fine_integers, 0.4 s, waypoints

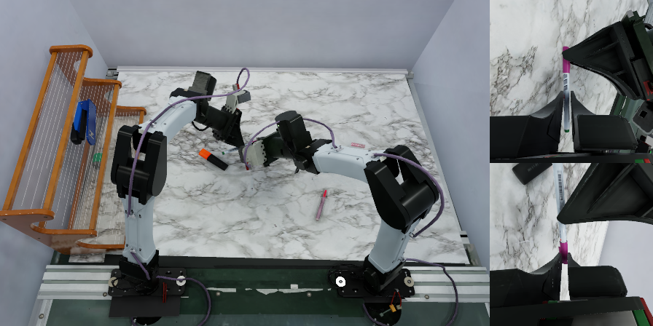R 396 -8 85, 45 66 -60, 65 22 73, 11. L 383 54 96, -1 -80 -60, -73 -41 55, 11. Camera -165 39 951, 49 0 -87, 0 -100 0
39598,-815,8541,13409,23934,13577,1075,38300,5353,9605,20657,-9011,4365,1063

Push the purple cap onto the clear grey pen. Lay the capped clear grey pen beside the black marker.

39163,367,8331,13114,24187,13641,0,38262,5534,9422,20817,-8914,4306,0
